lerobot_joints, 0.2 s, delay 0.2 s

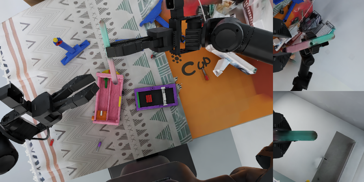R joints -74 -69 93 -112 -129 19 47, 393 -25 322, 3 98 21, 47 17 -87, 23. L joints -45 88 -71 -135 102 1 -30, 328 57 290, 22 -97 -4, -73 -19 65, 35. Camera 271 -55 808, -1 -1 -100, -31 -95 1
{"right_j1.pos": -73.6, "right_j2.pos": -68.7, "right_j3.pos": 92.8, "right_j4.pos": -111.5, "right_j5.pos": -128.7, "right_j6.pos": 18.9, "right_j7.pos": 47.2, "right_grip.pos": 22, "left_j1.pos": -45.4, "left_j2.pos": 87.7, "left_j3.pos": -71.2, "left_j4.pos": -135.5, "left_j5.pos": 102.1, "left_j6.pos": 0.8, "left_j7.pos": -29.8, "left_grip.pos": 33}

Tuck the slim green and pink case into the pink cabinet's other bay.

{"right_j1.pos": -73.6, "right_j2.pos": -68.7, "right_j3.pos": 92.8, "right_j4.pos": -111.5, "right_j5.pos": -128.7, "right_j6.pos": 18.9, "right_j7.pos": 47.2, "right_grip.pos": 0, "left_j1.pos": -41.0, "left_j2.pos": 89.9, "left_j3.pos": -75.5, "left_j4.pos": -143.5, "left_j5.pos": 113.5, "left_j6.pos": -7.8, "left_j7.pos": -24.1, "left_grip.pos": 34}
